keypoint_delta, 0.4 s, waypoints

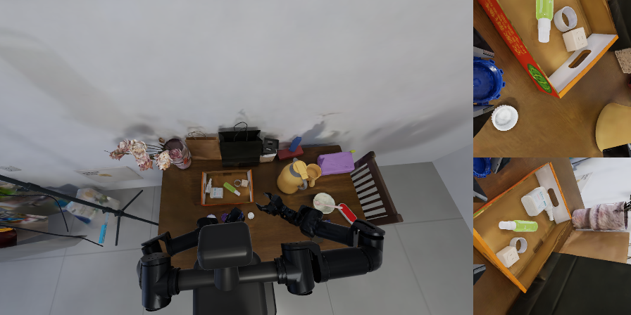R 124 1131 252, -66 52 54, 64 1 77, 68. L -8 1234 179, 39 74 54, 82 -1 -57, 54. Camera 1308, -1 91 42, 100 2 0

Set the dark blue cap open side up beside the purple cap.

R501499500496500497502500504 L501532495494502502505502495
